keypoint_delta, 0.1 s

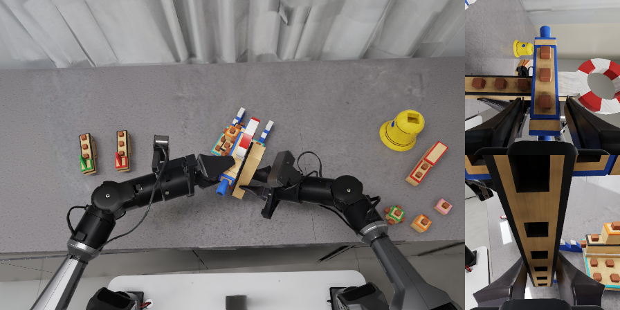R 22 721 267, -87 39 30, 37 12 92, 31. L -23 615 258, 92 17 36, 16 -98 6, 49. Camera 888, -2 91 42, 100 2 0

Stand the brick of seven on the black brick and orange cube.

R498500500512504527488496469 L490499496500496501498505500
